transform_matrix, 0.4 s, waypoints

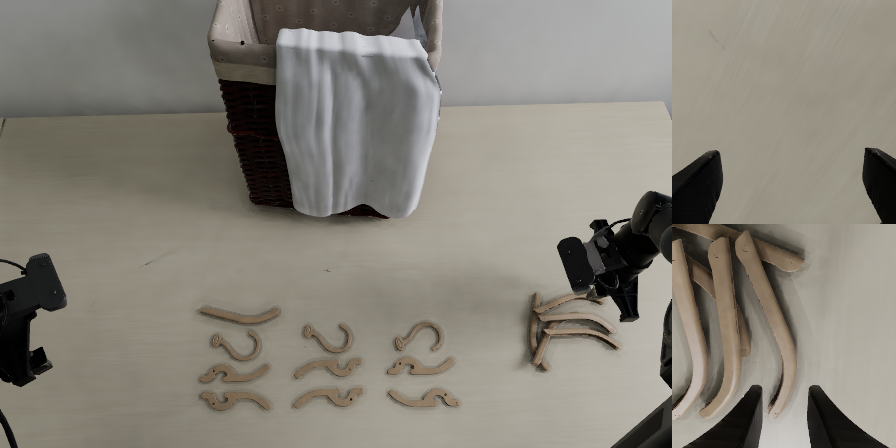R 318 -427 57, -1 1 -100, 100 4 -1, 25. L 205 427 124, 2 2 -100, -84 -54 -2, 79. Camera -2 3 855, 48 -1 -88, 0 -100 1
right matrix: -0.037 0.999 -0.011 0.318 0.999 0.037 0.005 -0.427 0.006 -0.011 -1.000 0.057; gripper: 0.025
left matrix: 0.540 -0.842 0.017 0.205 -0.842 -0.540 0.015 0.427 -0.004 -0.023 -1.000 0.124; gripper: 0.079

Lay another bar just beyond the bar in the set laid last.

right matrix: -0.049 0.999 0.007 0.320 0.999 0.049 0.007 -0.428 0.006 0.007 -1.000 0.011; gripper: 0.024
left matrix: 0.538 -0.843 0.017 0.205 -0.843 -0.538 0.016 0.427 -0.004 -0.023 -1.000 0.124; gripper: 0.080
